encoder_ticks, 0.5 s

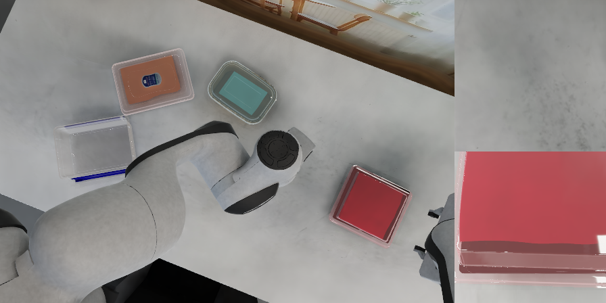R joints -46 28 18 -115 6 135 -79, 520 -484 116, 1 25 -97, 100 -1 0, 77. L joints -6 31 -26 -117 6 146 -58, 505 -109 106, -6 -15 -99, 93 -36 0, 64. Camera 438 -14 973, 8 4 -100, 40 -92 0
1522,2370,2247,740,2120,3584,1145,77,1978,2404,1754,719,2121,3714,1393,64

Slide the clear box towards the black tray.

1521,2370,2249,738,2119,3586,1146,78,2079,2301,1733,576,2118,3737,1543,57
